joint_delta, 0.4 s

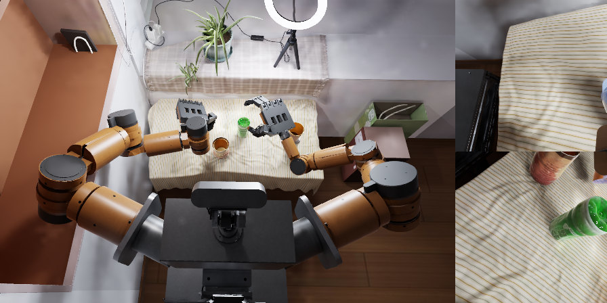R joints 142 -68 -13 72 -60 -81 -28, 505 -109 190, 13 57 -81, -99 16 -5, 99, tips -93 -62 158, -139 -166 150, -115 -188 147, -37 -90 43, -19 -109 34. L joints -146 -93 -29 64 22 -93 114, 518 170 103, -25 11 -96, 67 74 -9, 64, tips -93 69 153, -121 146 150, -87 153 151, -37 90 42, -19 109 33. Camera -221 3 1391, 42 0 -91, 1 -100 1

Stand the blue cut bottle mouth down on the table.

Rt500500500i499499500m500500500r500500500l500500501 L453468583561412404765499t500500500i500500499m500501500r500500500l500500500
